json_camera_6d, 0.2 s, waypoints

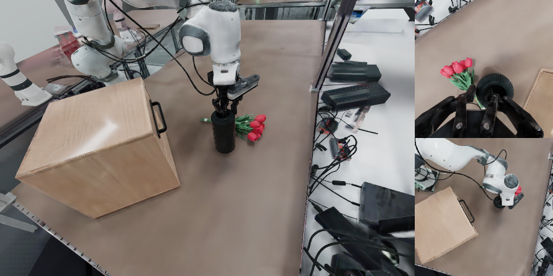R 90 -97 705, 14 64 75, -79 53 -30, 23. Camera 652, -12 -66 -74
{"arm": {"position": [0.090, -0.097, 0.705], "rotation": [0.598, 0.551, -0.582, -0.789, 0.534, -0.304], "gripper": 0.023}}

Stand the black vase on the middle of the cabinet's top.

{"arm": {"position": [0.089, -0.103, 0.699], "rotation": [0.597, 0.552, -0.583, -0.790, 0.533, -0.303], "gripper": 0.000}}
